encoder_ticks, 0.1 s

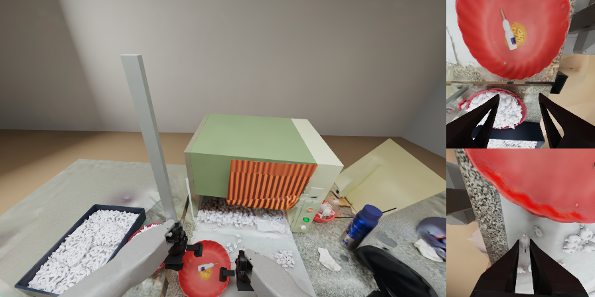R joints -15 -22 50 88 57 -44 78, 430 -37 42, -1 1 -100, 100 1 -1, 18. L joints 17 45 -42 -101 -41 36 83, 471 242 152, 0 0 -100, -100 0 0, 70. Torso joints -158. Base. Camera 152 60 912, 85 1 -53, 2 -100 2
1882,1802,2618,3045,2692,1548,2937,18,2243,2565,1573,903,1576,2460,2989,70,-158,0,0,2048

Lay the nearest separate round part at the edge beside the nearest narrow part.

1890,1809,2620,3034,2692,1547,2928,6,2243,2565,1573,903,1576,2460,2989,70,-158,0,0,2048
